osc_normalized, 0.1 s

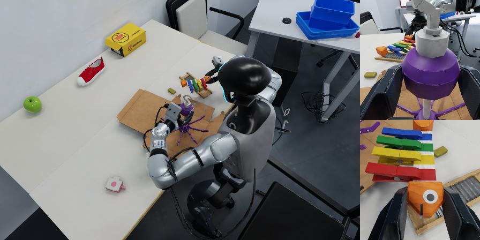R 300 -247 99, 52 71 -48, 80 -60 -1, 34. L 229 12 173, 3 -99 -12, -100 -3 -3, 57. Camera -145 516 958, 37 -46 -81, -78 -63 0

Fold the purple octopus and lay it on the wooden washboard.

[0.000, 0.000, 0.000, 0.000, 0.000, 0.000, 0.51, 0.017, -0.001, 0.016, 0.006, -0.121, 0.016, 0.01]
